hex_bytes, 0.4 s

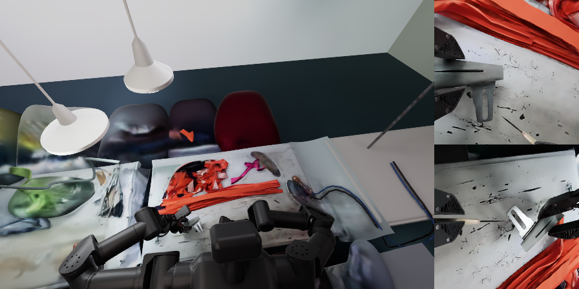R 4 1136 279, -58 81 9, 16 0 99, 10. L -183 1141 314, 38 90 23, 53 -1 -85, 43. Camera 1209, -1 78 62, 100 1 0

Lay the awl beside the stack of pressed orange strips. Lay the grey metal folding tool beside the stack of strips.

3BC9F64E67F57F7830FFFC51A42A437B4808883BDC
